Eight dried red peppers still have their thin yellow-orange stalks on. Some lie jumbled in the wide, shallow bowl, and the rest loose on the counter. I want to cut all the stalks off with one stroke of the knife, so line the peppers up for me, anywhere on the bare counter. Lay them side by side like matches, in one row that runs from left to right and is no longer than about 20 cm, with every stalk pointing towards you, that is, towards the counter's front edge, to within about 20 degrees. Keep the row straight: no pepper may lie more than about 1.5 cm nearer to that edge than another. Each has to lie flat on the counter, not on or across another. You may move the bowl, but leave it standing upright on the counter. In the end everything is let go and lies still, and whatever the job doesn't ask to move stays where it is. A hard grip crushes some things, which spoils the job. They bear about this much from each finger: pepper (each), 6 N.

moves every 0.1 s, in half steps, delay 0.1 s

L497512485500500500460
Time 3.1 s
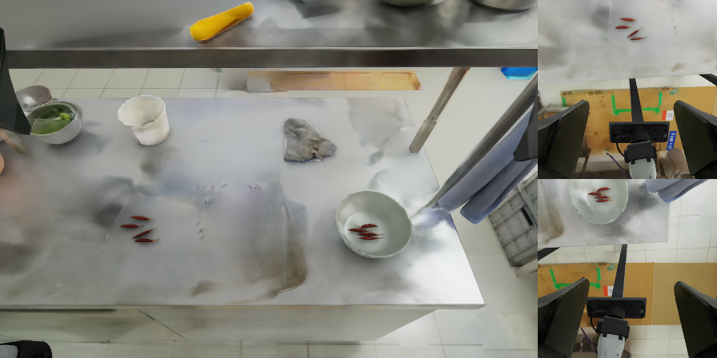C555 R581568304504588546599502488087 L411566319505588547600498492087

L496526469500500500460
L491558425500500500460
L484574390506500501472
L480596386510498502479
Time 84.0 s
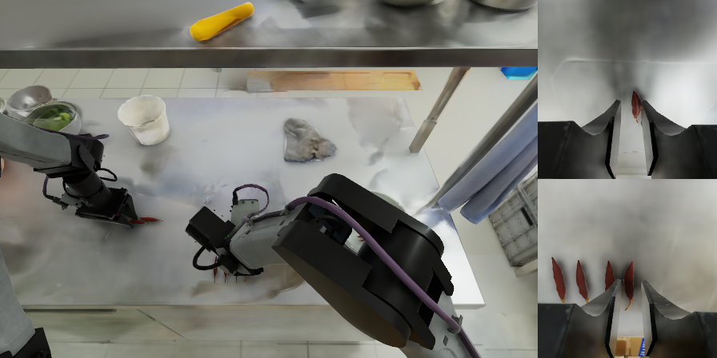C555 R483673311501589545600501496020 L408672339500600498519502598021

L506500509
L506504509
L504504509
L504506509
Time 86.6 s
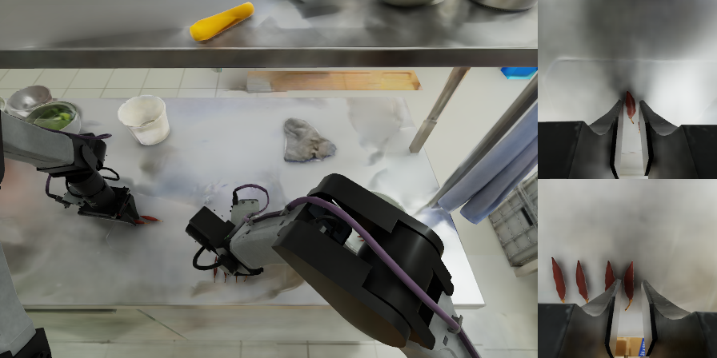C555 R483673311501589545600501496020 L409673340500600499519501598012

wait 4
L501500496
L501500496
L501500496
R498494502 L501494496
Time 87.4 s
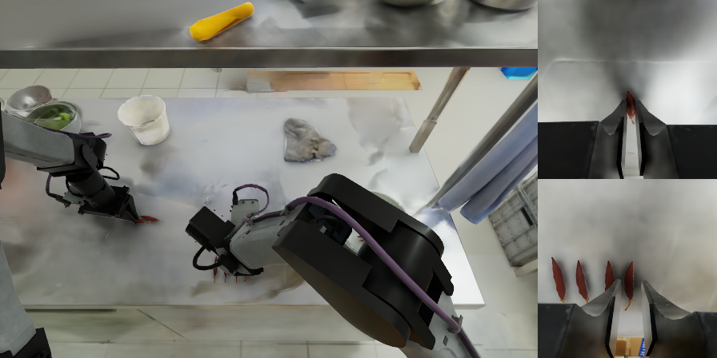C555 R483673311501589545600501496020 L409673341500600499519501598009

R498490502502498500500 L501490496500500500500
R495478503 L500480498504500501500
R495470505503498505500 L500470500
R493456505505496505500 L500458500508500502500
R493444505507496507500 L500446500512500502500
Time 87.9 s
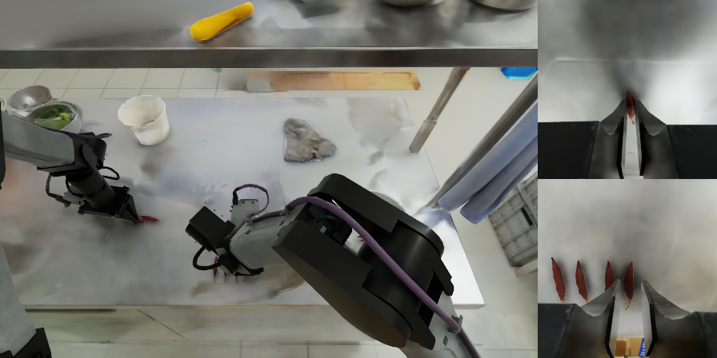C555 R483673311501589545600501496020 L409673341500600499519501598009

R491432506508494510500 L500436500514500501500
R488424510510494510500 L499432504516500501500
R488438508508494510500 L499446506512500502500
R491454506507494507500 L500462502508500502500
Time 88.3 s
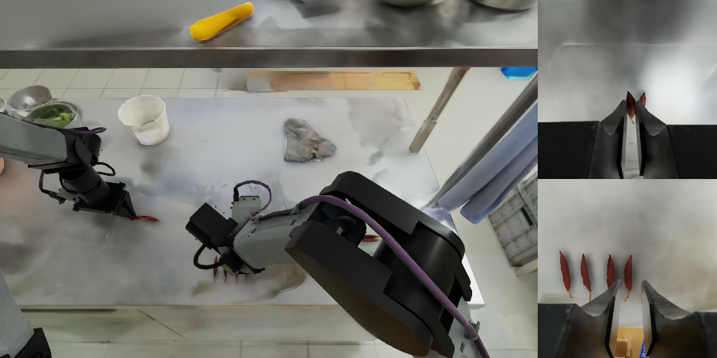C555 R483667311498588547600504497020 L409667341499600503519497598009

R495468503504496503500 L500474498
R495472503 L501478496
R493472505504496503500 L501478496
R493470507505496505500 L501478496
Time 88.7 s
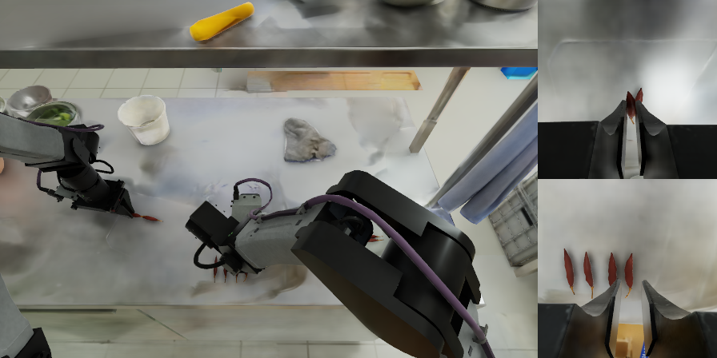C555 R484666311498588547600504497020 L409666341499600504519496598009

R493472507503496505500 L500478498
R493478505 L500484502
R498490502 L500494500
hold
